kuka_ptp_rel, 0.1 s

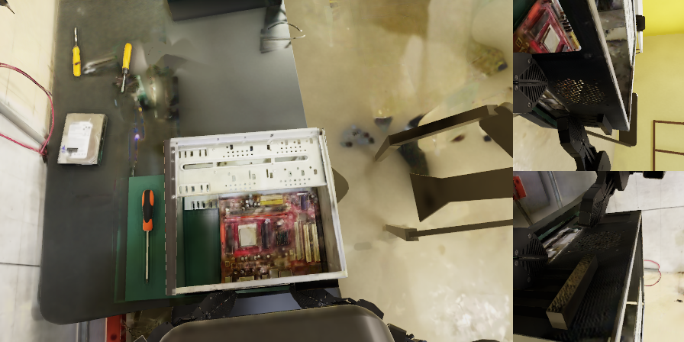R joints 63 -24 2 -112 -1 -36 36, 127 -86 52, 51 82 -25, 85 -53 -2, 0. L joints 63 23 -1 -122 -1 -25 -37, 131 53 75, 50 -83 -26, -85 -52 1, 0. Camera 151 -4 817, 31 -4 -95, -11 -99 0

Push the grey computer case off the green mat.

R: PTP_REL {A1 -0.12, A2 0.12, A3 -0.11, A4 -0.65, A5 0.04, A6 0.97, A7 -0.33}
R: GRIP(0.5)
L: PTP_REL {A1 -0.12, A2 -0.07, A3 0.09, A4 -0.87, A5 -0.24, A6 1.37, A7 0.21}
